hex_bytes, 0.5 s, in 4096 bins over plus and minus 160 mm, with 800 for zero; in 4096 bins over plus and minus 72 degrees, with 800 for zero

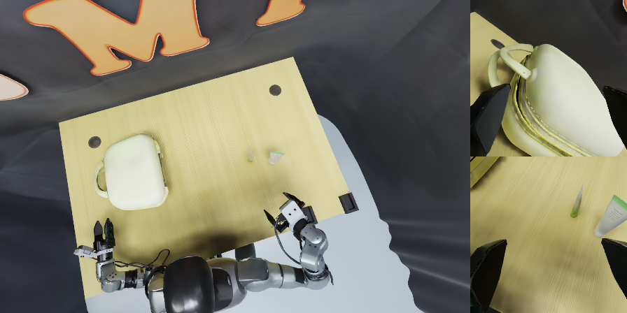R 133 786 15, -53 59 60, 77 4 64, 82. L -491 885 -52, -17 -3 99, 77 -63 12, 82. Camera 1057, 0 98 22, 100 0 0

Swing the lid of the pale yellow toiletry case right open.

80080080080080080000077060DA9397983A44A318
